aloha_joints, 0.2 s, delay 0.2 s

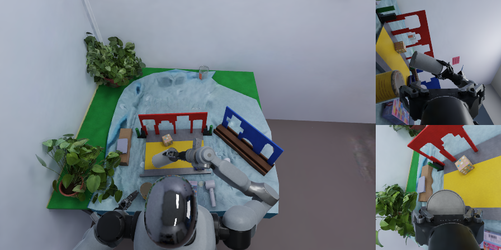R joints -30 57 -20 119 133 -26 62, 423 73 223, 31 66 -69, 9 -74 -66, 82. L joints 144 -51 -46 -114 -96 9 60, 214 223 226, 77 -63 11, -22 -11 97, 101. Camera -132 -40 1397, 55 1 -84, 2 -100 1
[2.513, -0.887, -0.799, -1.989, -1.672, 0.161, 1.048, 0.99, -0.519, 0.988, -0.353, 2.071, 2.326, -0.449, 1.090, 0.80]

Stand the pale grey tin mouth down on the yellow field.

[2.562, -0.905, -0.877, -2.010, -1.542, 0.080, 0.999, 0.99, -0.305, 1.043, -0.475, 1.913, 2.417, -0.482, 1.246, 0.40]
